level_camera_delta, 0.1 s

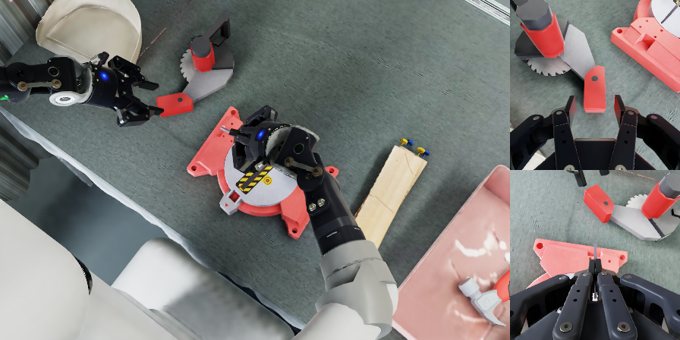R -35 1004 375, -50 76 41, 46 -17 87, 4. L -199 1042 466, 65 74 14, 21 0 -98, 53. Camera 1102, 0 96 29, 100 0 0

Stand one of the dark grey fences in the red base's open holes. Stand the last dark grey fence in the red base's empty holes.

R499508500494505505496 L500500500500500500499
